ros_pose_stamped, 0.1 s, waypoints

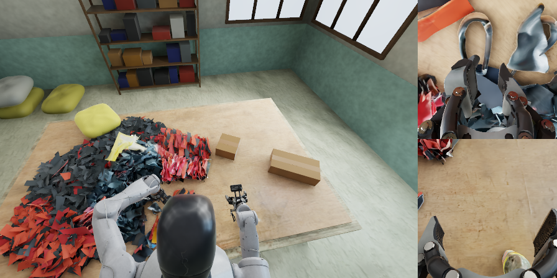R 457 -240 208, 81 13 -57, 15 -99 0, 121. L 478 286 65, 2 -6 -100, -78 63 -5, 23. Camera -44 -65 1324, 66 0 -75, 2 -100 1
right_pose: {position: {x: 0.4571, y: -0.2404, z: 0.2076}, orientation: {x: -0.883, y: -0.068, z: -0.462, w: 0.036}}
right_gripper: {position: 0.1206}
left_pose: {position: {x: 0.4781, y: 0.2858, z: 0.0648}, orientation: {x: 0.432, y: -0.902, z: 0.030, w: 0.002}}
left_gripper: {position: 0.0231}

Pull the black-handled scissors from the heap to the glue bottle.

left_pose: {position: {x: 0.4802, y: 0.2818, z: 0.0588}, orientation: {x: 0.396, y: -0.918, z: 0.013, w: 0.001}}
left_gripper: {position: 0.0216}
